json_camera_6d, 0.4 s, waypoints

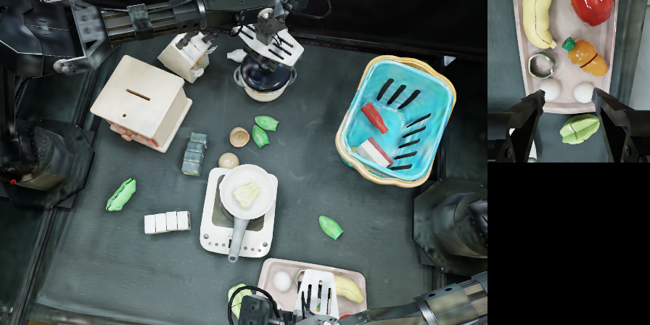R 113 264 553, 2 26 97, -17 95 -25, 48. L 52 -224 706, 14 11 98, -79 -59 17, 25. Camera 714, 0 -26 -96
{"right": {"position": [0.113, 0.264, 0.553], "rotation": [0.986, 0.156, -0.064, -0.167, 0.953, -0.254], "gripper": 0.048}, "left": {"position": [0.052, -0.224, 0.706], "rotation": [-0.600, 0.800, -0.003, -0.789, -0.590, 0.174], "gripper": 0.025}}

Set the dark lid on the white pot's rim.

{"right": {"position": [0.113, 0.264, 0.553], "rotation": [0.986, 0.155, -0.059, -0.165, 0.953, -0.253], "gripper": 0.048}, "left": {"position": [0.052, -0.219, 0.714], "rotation": [-0.604, 0.797, 0.000, -0.785, -0.594, 0.173], "gripper": 0.015}}
